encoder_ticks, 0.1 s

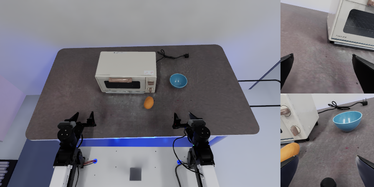R joints 3 0 0 -12 -11 14, 232 -260 110, 94 23 -24, 16 -95 -27, 88. L joints 0 2 0 -11 6 -11, 235 284 114, 97 -10 -22, -6 -98 20, 88. Camera -108 -38 865, 54 1 -84, 0 -100 -2
2082,2045,2048,1911,1926,2203,88,2050,2065,2047,1920,2118,1924,88

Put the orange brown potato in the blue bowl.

2082,2045,2048,1911,1926,2203,88,2019,2129,2049,1987,2089,1896,88
